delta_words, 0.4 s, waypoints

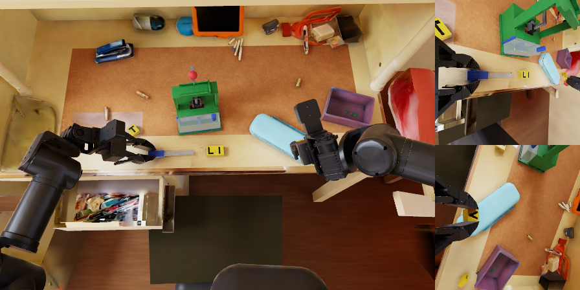R 237 871 307, -2 90 43, 94 -13 32, 25. L -205 954 305, 72 70 4, 5 0 -100, 20. Camera 974, 0 94 33, 100 0 0

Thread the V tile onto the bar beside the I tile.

R left 100 down 23 near 12 tipaway 23 cw 6 tipleft 9 close 25 L close 20
